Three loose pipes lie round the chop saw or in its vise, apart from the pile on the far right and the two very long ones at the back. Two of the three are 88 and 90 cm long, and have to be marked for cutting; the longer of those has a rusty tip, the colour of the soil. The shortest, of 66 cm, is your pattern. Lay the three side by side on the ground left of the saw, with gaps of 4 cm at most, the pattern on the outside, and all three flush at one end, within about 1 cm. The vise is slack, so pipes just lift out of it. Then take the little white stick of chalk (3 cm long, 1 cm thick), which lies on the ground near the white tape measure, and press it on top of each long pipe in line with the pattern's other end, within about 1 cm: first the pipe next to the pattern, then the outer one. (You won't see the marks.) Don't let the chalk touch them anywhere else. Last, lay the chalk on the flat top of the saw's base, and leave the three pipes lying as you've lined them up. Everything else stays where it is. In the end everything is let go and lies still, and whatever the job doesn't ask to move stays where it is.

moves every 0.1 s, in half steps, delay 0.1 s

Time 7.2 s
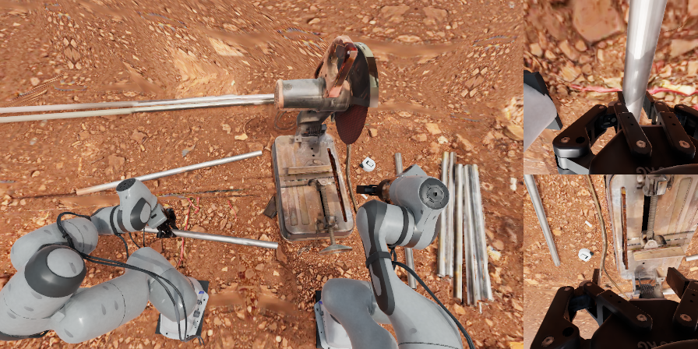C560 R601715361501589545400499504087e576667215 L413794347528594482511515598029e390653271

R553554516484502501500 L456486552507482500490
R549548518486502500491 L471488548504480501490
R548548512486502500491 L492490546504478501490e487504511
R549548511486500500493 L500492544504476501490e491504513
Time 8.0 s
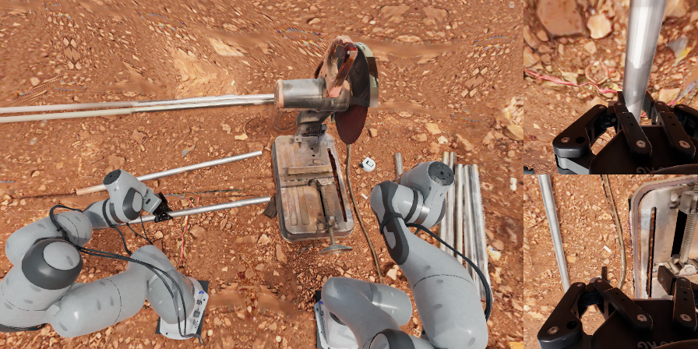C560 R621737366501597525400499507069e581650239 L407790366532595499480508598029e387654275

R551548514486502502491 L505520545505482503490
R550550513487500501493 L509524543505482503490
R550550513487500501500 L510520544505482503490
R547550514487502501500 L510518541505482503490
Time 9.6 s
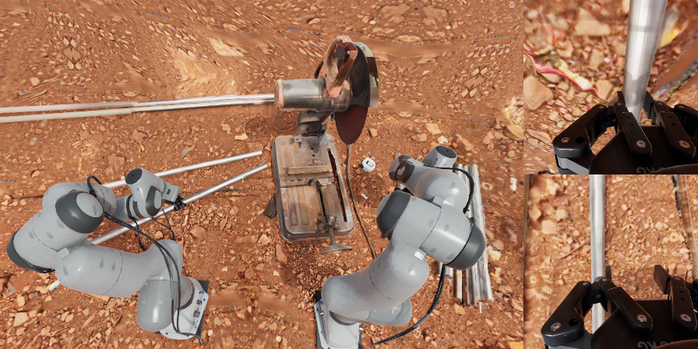C560 R660780375499599485401501512059e597650307 L415804385527595512453502588029e387656305

R544542514486502502500 L496502509
R528526513492500501500 L493500510
R517522507494500501500 L494498505
R516522502495502504500 L492498504
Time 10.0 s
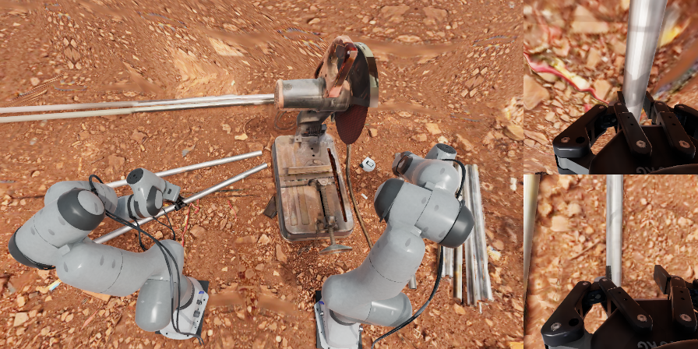C560 R668788377498597476401501513059e602657319 L415805386527595512452502588029e386657306

R520528502493502503500 L494496505
R515526506 L494496505
R508516506 L496498502
R508510503499500502500 L496498499
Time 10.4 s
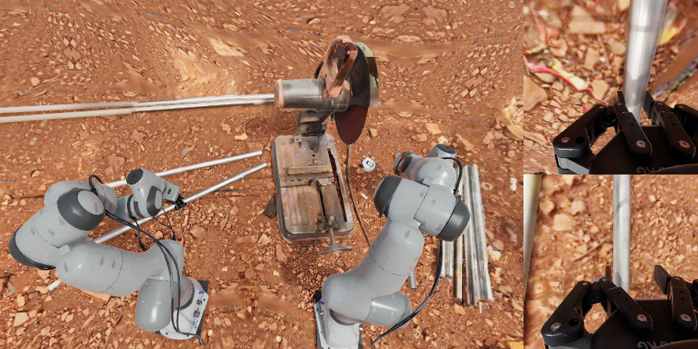C560 R671793377497596473401500513059e604662324 L415805387527595513452501588029e386657306

R510512503
R508514503496500502500
R506514502
R508510503
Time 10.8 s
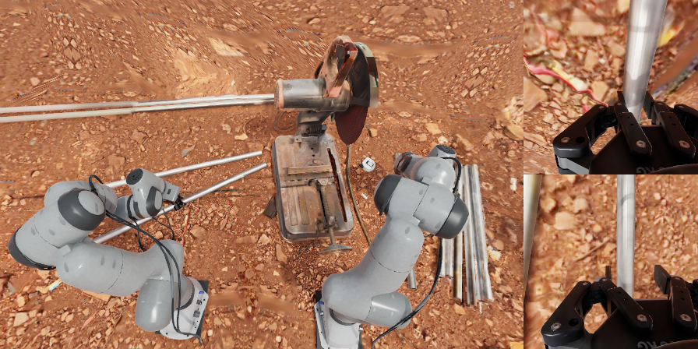C560 R673796377496596471401500513059e605664326 L414805387526596513452501588029e387656306

R504506501
hold
hold
hold
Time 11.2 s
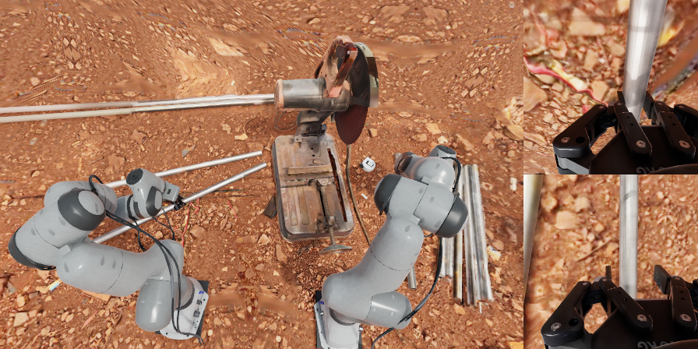C560 R673796377496596471401500513059e606665327 L414804387526596514452501588029e387656306

R499526494 L500504500
R499550487 L500510500
R499554487498500499490 L500508500
R499534492498500499490 L502504501
R500500500 L500500500
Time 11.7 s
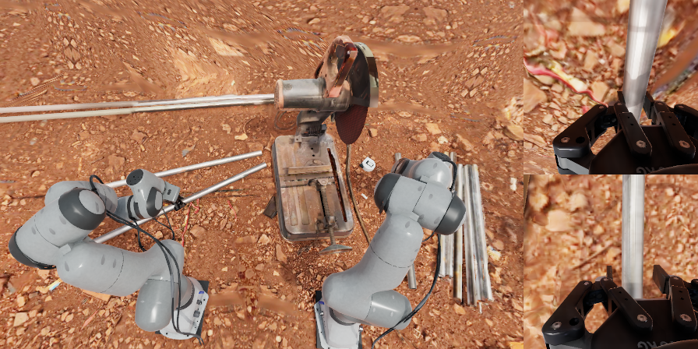C560 R673805375496595470401500513053e607668329 L414805386526596514452500588029e387656306

R500500500500500500508 L500500500
R498502499500500500507
R498504499500500500505
hold
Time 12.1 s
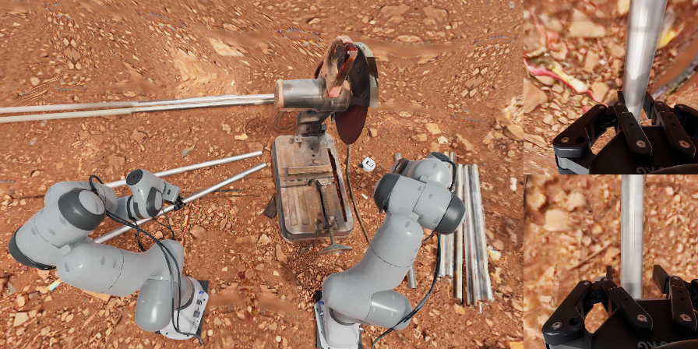C560 R673805375496595470401500513057e607668330 L414805386526596514452500588029e387656306

hold
hold
hold
R500504497500500500479
R500508497500502500479
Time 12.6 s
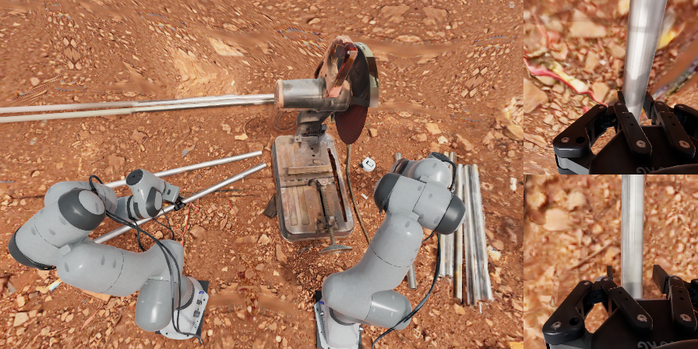C560 R673806375496595470401500513055e607668330 L414805386526596514452501588029e387656306

R500508497500500500460 L500500500500500500514
R500504500500500500460 L500500500500500500512
R500500503500500500464 L500500500500500500512
R499500502500500500471 L501502496500500500505
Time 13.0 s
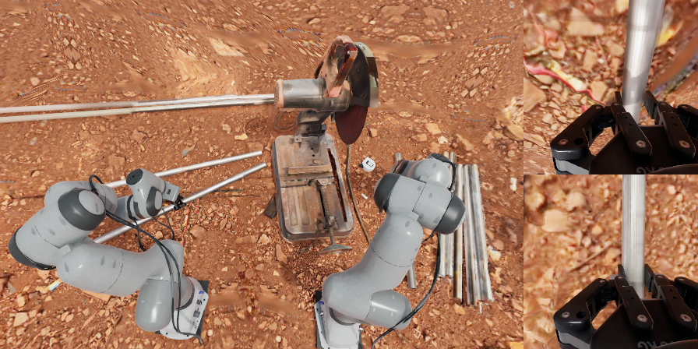C560 R673807374496595470401500514028e608668330 L414804387526595514452500588038e387656306

R499500502500500500471 L499504494
R499500502500500500471 L498502496
hold
hold
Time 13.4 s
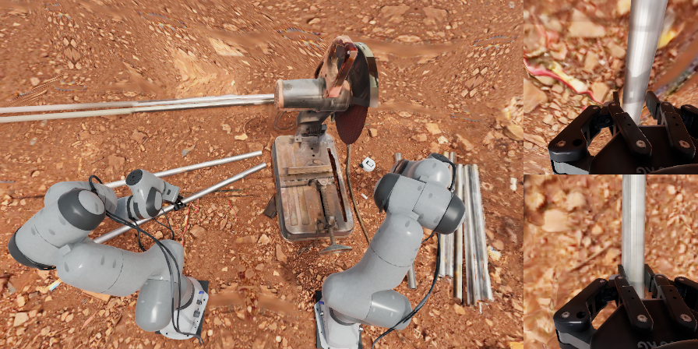C560 R673807374496595470401500514028e608668330 L414805386526595514452500588041e387656306

hold
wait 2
R500456500 L489466505499500502500
R500410500 L480432510498502503500
R502388497 L472442529493508510500
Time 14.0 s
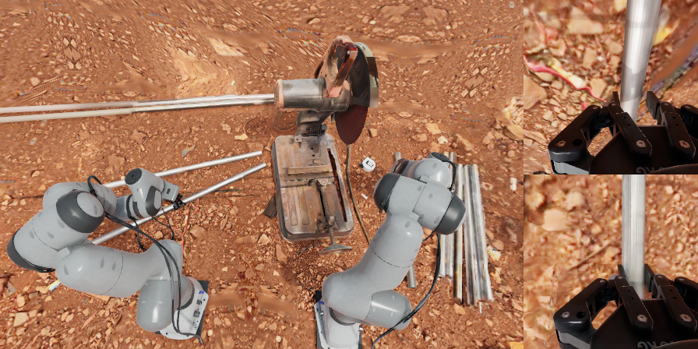C560 R673803375496596471401500514028e607667329 L413801387526596514452500588041e388655305

R501404491 L479472554492510511500
R501436491 L490490572493510510500
R501462496 L478494568493510513507
R502472497 L469500564495510511507
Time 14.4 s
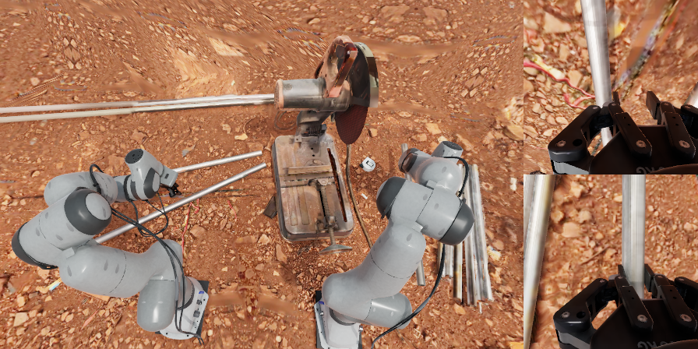C560 R672786375496596471401500514028e604659321 L409794398518598509459500591042e392654306

R503488495 L477502567495508511505
R493466503498508499490 L478504568493508510506
R480440510498516499490 L474506567493510513506e478536548
R473426513500516500490 L477506563495510511500e476538544
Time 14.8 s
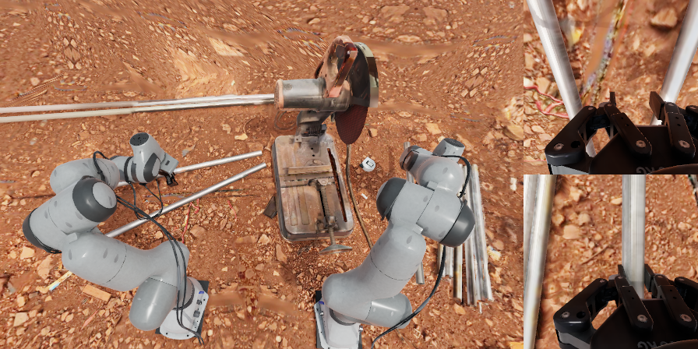C560 R671781376495595471402500518028e603658320 L403794412510599504466500594052e390658316

R484454506500508500490 L484508540498506506500
R486476502500510500490 L490506527497504505506
R483480503498512499490 L491508523497504505506
R478470506500512500490 L491508530497504505505
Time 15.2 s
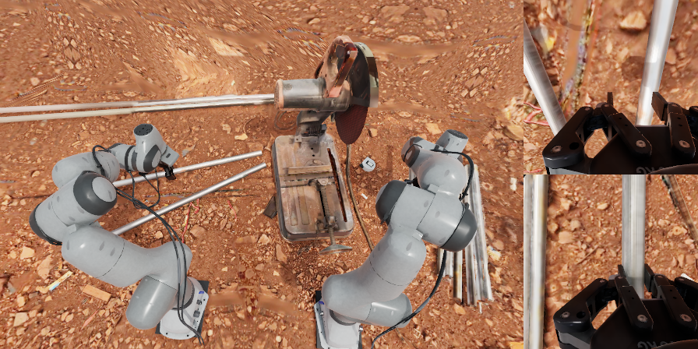C560 R667773378492595471404500527028e601655316 L400795420505600502470500595058e387663322

R482470504500508500490 L493510524
R490478500499508502490 L493506517498502503500
R493484500500506500490 L495504514
R492484501500506500490 L500504514498502503500
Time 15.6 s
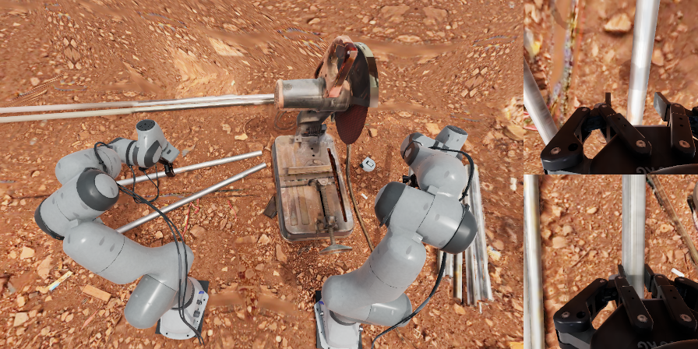C560 R663769380490595472406500533028e600654315 L398796424502600501472500596060e387665325

R492484501 L498506513
R490484500500506500490 L495506514499502502500
R493484500 L496506512
R497486498 L498504506
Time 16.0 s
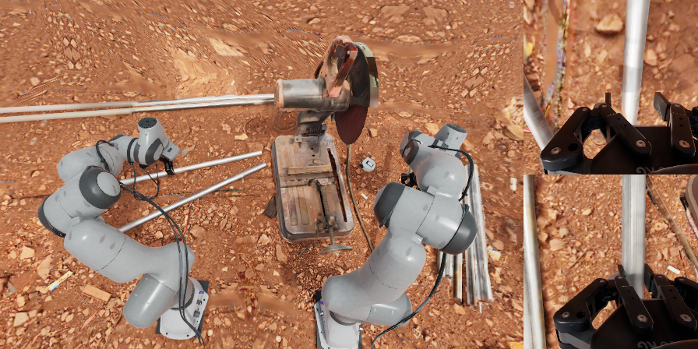C560 R661768381490595472407501537028e599653314 L397796427501600500473500596060e387667327

R501490496 L500504503
R503494495
R502494497
R502494497
R502494497
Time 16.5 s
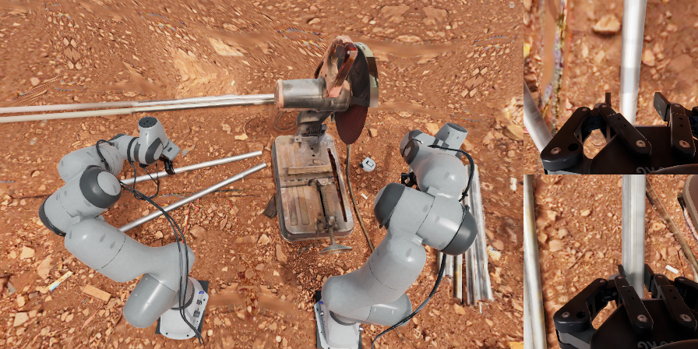C560 R660767381489596472407501537028e599653313 L397796427501600500473500596060e387667328

R501496498
hold
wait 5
L500526500
L500552500
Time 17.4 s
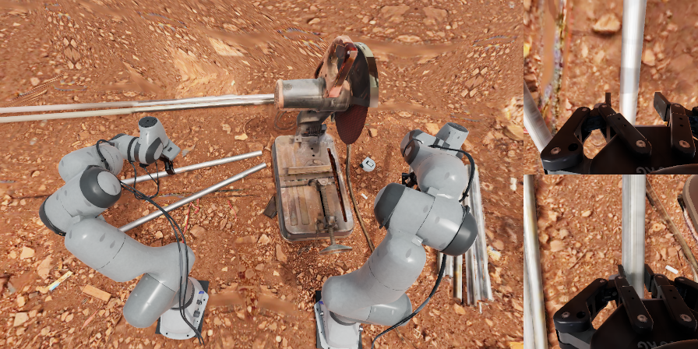C560 R660766380490595472407501537028e599653313 L397797427501600500473501596060e386668329

L502542504
L499524504502500501490
L494510501500500503490
L500518497500500503479
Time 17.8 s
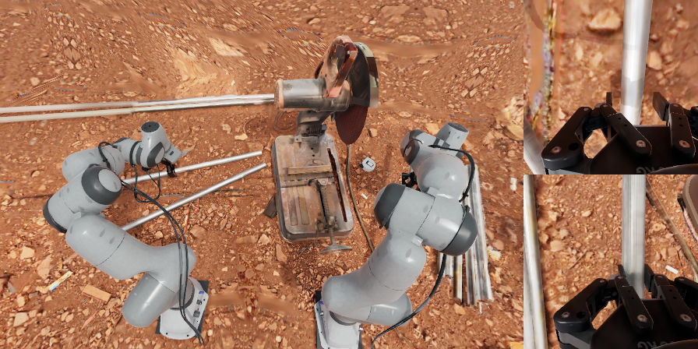C560 R660766380490595472407501537028e599653313 L397805427501600500474501596054e385672331

L502518501502500501486
L500506503502500501460
L499500502500500500463
L500500500500498500464
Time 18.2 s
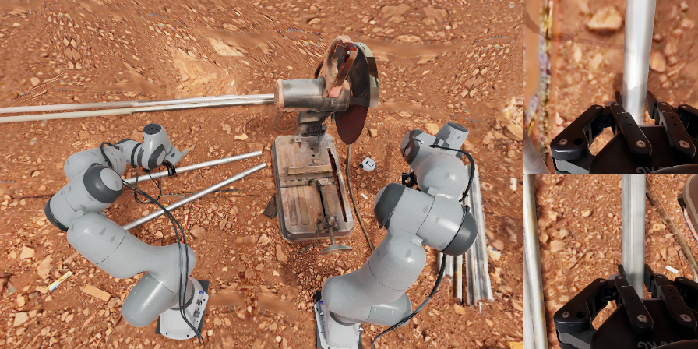C560 R661766380490595472407501537028e599653313 L397807428500600500474500597032e385673333

L501500498500498500472
L501500498501498498472
L501500498501498498472
hold
hold
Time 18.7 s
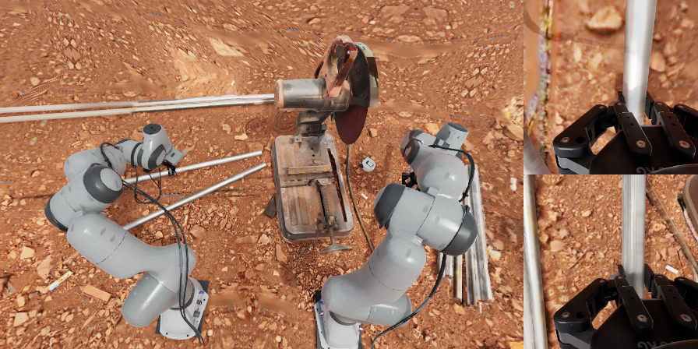C560 R661766380490595472407501537028e599653313 L397807428500600500473500596029e385673333

hold
hold
L501466498
L501430498
L498434503
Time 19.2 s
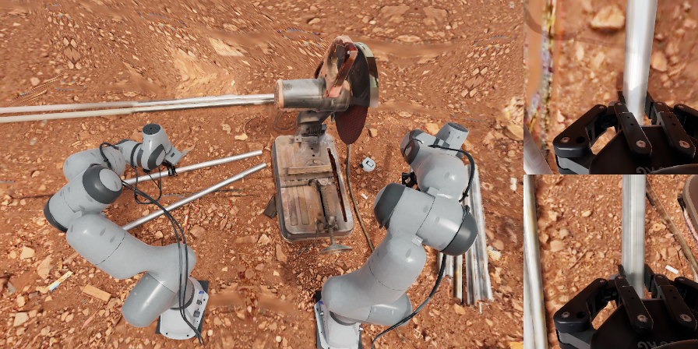C560 R661766380490595472407501537028e599653313 L398805427501600500472500596029e385672332

L494464505e502488487
Le490508500
L500500507
L493484510
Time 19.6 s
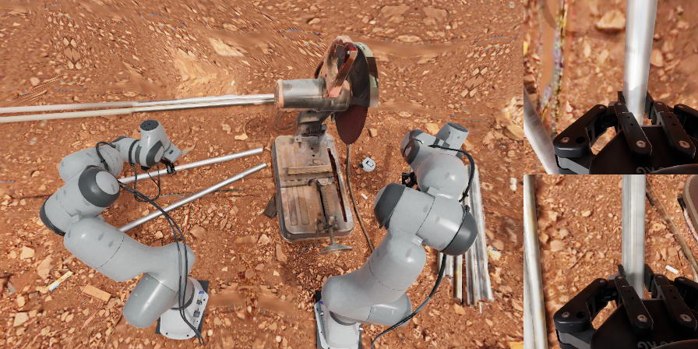C560 R661766380490595472407501537028e599653313 L398801426502600499472501596029e385669329

L496482509
L500492503
hold
hold
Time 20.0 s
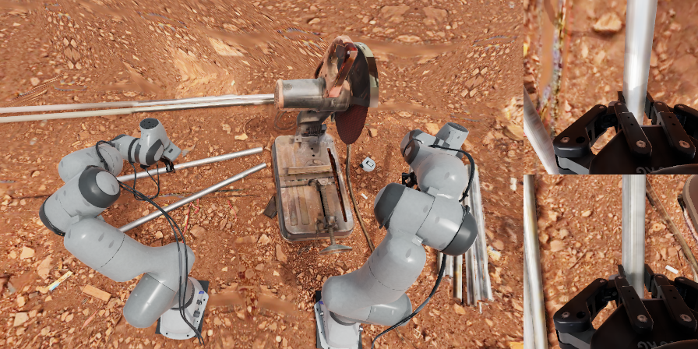C560 R661766380490595472407501537028e599653313 L397799427500600500473500596029e385669328

hold
hold
hold
R492492501500506500490 L505498493
R483486503500512500490 L508496486500498500490
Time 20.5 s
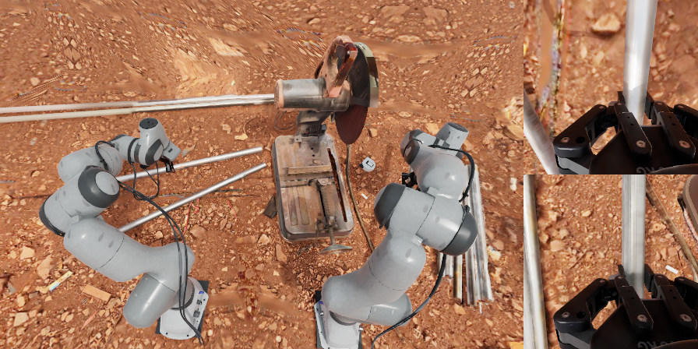C560 R660766380489595472407501538028e598653313 L397798427500600500473500596029e386668328

R466476503502520501490 L517500458499490502490
R452470502502524501490 L524502439499484502490
R447470499500526500490 L531506429500484500490
R445474498500526500490 L529506435501486498490
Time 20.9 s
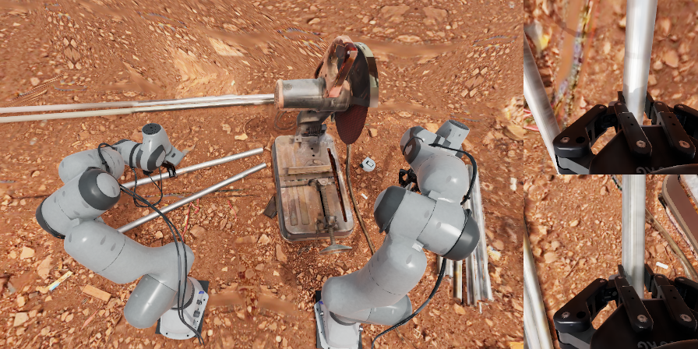C560 R654761381485595474414500551028e597650309 L401799419500600499466501594029e388664325

R442476495500526500490 L527506435502486501490
R440478491502526501490 L528506437502484501490
R435478488502526501490 L521508456502490501490e508484481
R433482484500524500490 L511510478e494498491
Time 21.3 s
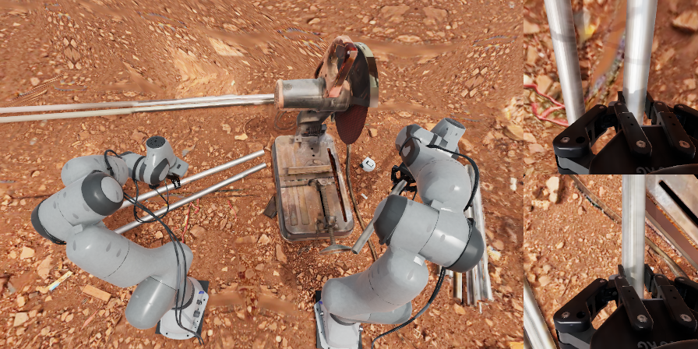C560 R642756380480595477425500567028e594647301 L407801406500600500456500590029e392659320

R431486480500522500490 L501512491500498500490
R433490477501518498490 L505512489
R435494471503516500490 L508510489500496500490
R436496469501516498490 L505510489
